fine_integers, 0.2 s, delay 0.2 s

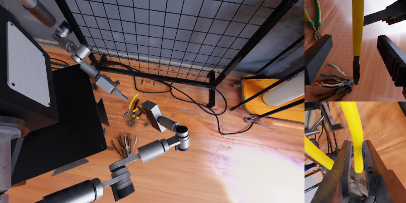R 363 -91 231, -38 70 -61, 16 -59 -79, 10. L 311 -24 268, 51 -67 -53, 0 -62 78, 44. Camera 317 -353 991, 16 34 -93, 93 -36 3
36325,-9065,23120,-22085,-3961,3501,1045,31108,-2394,26802,21761,2855,6041,4407

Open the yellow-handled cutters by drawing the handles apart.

36333,-9076,23142,-22086,-3961,3503,0,32745,-4682,25045,21698,2820,6075,4240
